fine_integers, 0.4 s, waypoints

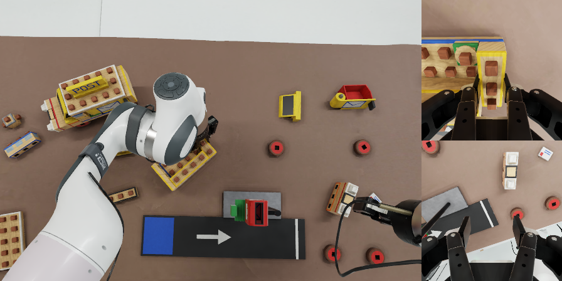R 386 -344 290, 1 0 -100, -41 -91 0, 57. L 569 17 49, -19 -16 -97, 66 -75 0, 32. Camera 450 10 878, 15 -2 -99, 0 -100 2
38586,-34443,28970,-30723,6503,-94,5746,56875,1663,4853,28367,10718,-3651,3174

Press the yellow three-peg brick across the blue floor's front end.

38581,-34450,28958,-30722,6506,-88,5803,56628,1815,2896,28479,10815,-3689,0
